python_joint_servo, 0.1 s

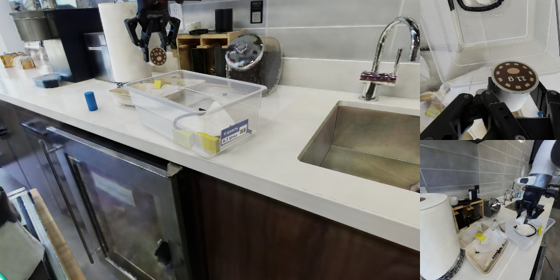R joints -3 -15 14 -135 18 123 -79, 455 142 176, 0 21 -98, -99 17 3, 45. Camera 79 -456 273, 60 65 -46, 71 -70 -6
arm.servo_j([-0.045, -0.253, 0.249, -2.357, 0.312, 2.144, -1.375])
arm.gripper.move(0.045)

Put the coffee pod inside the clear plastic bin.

arm.servo_j([-0.052, -0.223, 0.205, -2.445, 0.321, 2.250, -1.582])
arm.gripper.move(0.006)
